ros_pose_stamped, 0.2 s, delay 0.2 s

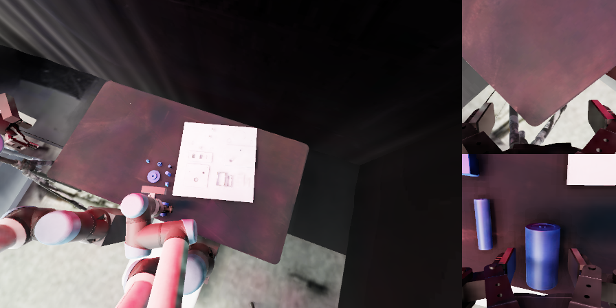R 161 -30 36, -1 0 -100, 21 -98 -1, 48. L 271 440 298, 0 0 -100, -67 -75 0, 85. Camera 216 -334 976, 29 9 -95, 30 -96 0
right_pose: {position: {x: 0.1613, y: -0.0304, z: 0.0359}, orientation: {x: -0.995, y: -0.104, z: 0.003, w: 0.003}}
right_gripper: {position: 0.0484}
left_pose: {position: {x: 0.2708, y: 0.4399, z: 0.2976}, orientation: {x: -0.934, y: 0.357, z: 0.000, w: 0.001}}
left_gripper: {position: 0.0849}

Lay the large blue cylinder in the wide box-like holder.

right_pose: {position: {x: 0.1605, y: -0.0305, z: 0.0322}, orientation: {x: -0.994, y: -0.105, z: 0.003, w: 0.003}}
right_gripper: {position: 0.0486}
left_pose: {position: {x: 0.2709, y: 0.4400, z: 0.2979}, orientation: {x: -0.934, y: 0.357, z: 0.000, w: 0.002}}
